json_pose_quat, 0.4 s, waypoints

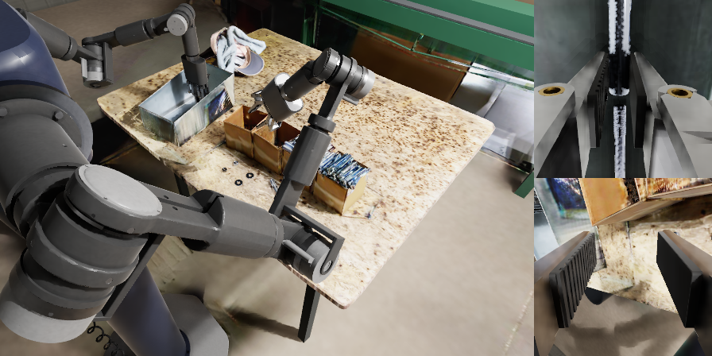R 490 -77 213, 7 67 -74, -6 -74 -67, 38. L 543 307 27, 1 0 -100, 20 -98 0, 12. Camera 9 -657 766, 46 52 -72, 75 -67 0
{"right": {"position": [0.490, -0.077, 0.213], "rotation": [0.357, -0.933, 0.038, -0.020], "gripper": 0.038}, "left": {"position": [0.543, 0.307, 0.027], "rotation": [0.001, 0.995, 0.099, 0.003], "gripper": 0.012}}

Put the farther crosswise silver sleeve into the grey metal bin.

{"right": {"rotation": [0.357, -0.933, 0.046, -0.020], "gripper": 0.040}, "left": {"position": [0.543, 0.305, 0.027], "rotation": [0.004, 0.995, 0.096, 0.003], "gripper": 0.028}}
